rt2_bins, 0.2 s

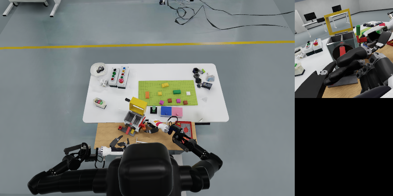R 314 0 121, -32 93 -15, 94 34 8, 40, tips -72 108 181, -80 175 201, -69 120 145, -87 120 134, -108 124 126. L 235 123 188, 90 -37 -25, -42 -87 -24, 31, tips -1 140 171, 4 195 183, 17 143 132, 32 153 122, 53 161 116. Camera 17 -17 1193, 45 -1 -89, -1 -100 0

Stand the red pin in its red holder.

0 132 115 131 129 131 125 129 128 128 128 128 128 128 128 128 128 128 128 128 128 128 128 133 125 128 113 139 140 158 128 128 128 128 129 128 128 128 128 128 128 128 128 128 128
